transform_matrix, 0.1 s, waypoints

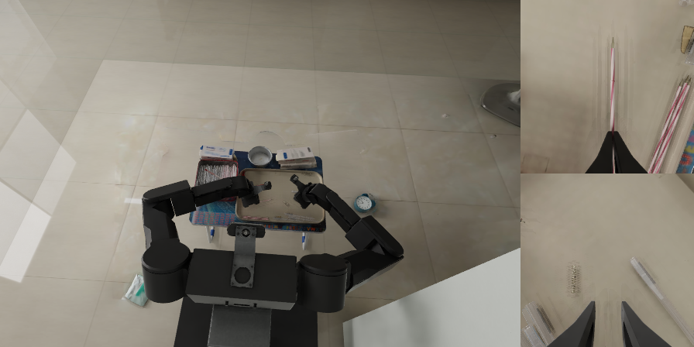R 446 -181 47, 31 39 -87, 78 -62 0, 21. L 413 4 43, 8 -33 -94, -95 -31 3, 1. Camera -180 -43 1248, 52 2 -85, 7 -100 1
right matrix: 0.538 0.783 0.311 0.446 0.679 -0.622 0.391 -0.181 0.500 0.001 -0.866 0.047; gripper: 0.021
left matrix: 0.298 -0.951 0.079 0.413 -0.893 -0.307 -0.331 0.004 0.339 0.028 -0.940 0.043; gripper: 0.001

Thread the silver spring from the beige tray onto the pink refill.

right matrix: 0.527 0.793 0.305 0.441 0.689 -0.609 0.393 -0.146 0.497 0.002 -0.868 0.040; gripper: 0.022
left matrix: 0.240 -0.967 0.086 0.437 -0.911 -0.255 -0.323 0.036 0.335 0.000 -0.942 0.054; gripper: 0.000
